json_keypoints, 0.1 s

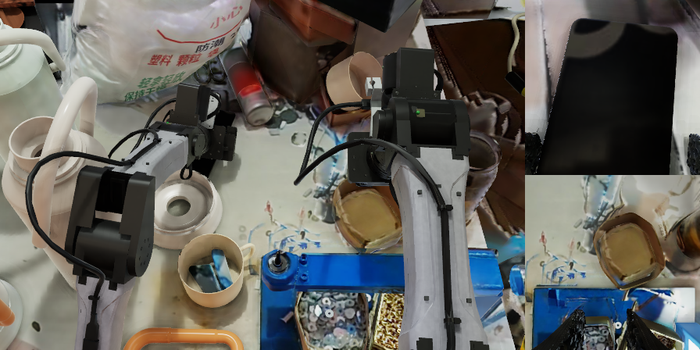R 351 -205 264, 44 0 -90, 0 -100 0, 29. L 604 72 14, 63 -10 -77, -16 -99 0, 93. Camera -95 -45 886, 57 0 -82, 0 -100 0
{"right": {"points": [297.6, -205.0, 371.6, 350.7, -180.8, 263.9, 350.5, -229.4, 263.9]}, "left": {"points": [528.0, 83.8, 106.4, 595.1, 16.0, 14.2, 613.0, 127.8, 14.6]}}

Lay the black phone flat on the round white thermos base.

{"right": {"points": [297.5, -205.0, 371.5, 350.7, -181.1, 263.9, 350.5, -229.0, 263.9]}, "left": {"points": [528.0, 83.8, 106.2, 595.7, 19.9, 14.0, 612.4, 123.9, 14.3]}}
